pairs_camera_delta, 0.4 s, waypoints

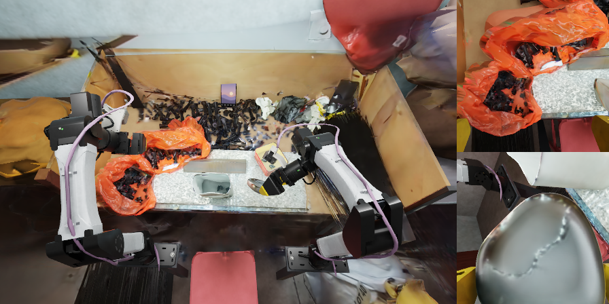R 125 114 782, -75 53 40, 40 -11 91, 92. L -319 -23 745, 4 8 100, 100 3 -4, 94. Camera 936, -1 -52 -85

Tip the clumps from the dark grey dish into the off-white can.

R: position x=+48 y=+16 z=+57 rotation rx=+20.7 ry=-4.6 rz=-12.2 grip=-13 | L: position x=+0 y=+0 z=+0
